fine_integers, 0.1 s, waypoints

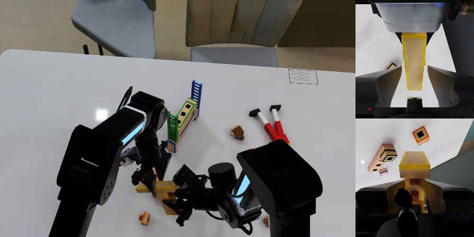R 283 -5 118, 22 83 -51, -79 46 40, 31. L 315 28 146, -49 -13 -86, -80 46 39, 45. Camera 6 -11 1023, 50 -2 -86, -4 -100 1
28320,-479,11821,-9198,21038,10222,3138,31515,2759,14617,14029,-22195,-2135,4493

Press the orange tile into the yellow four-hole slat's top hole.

28435,-476,11870,-9168,21121,10214,0,31906,4478,13149,14114,-22279,-2177,4668
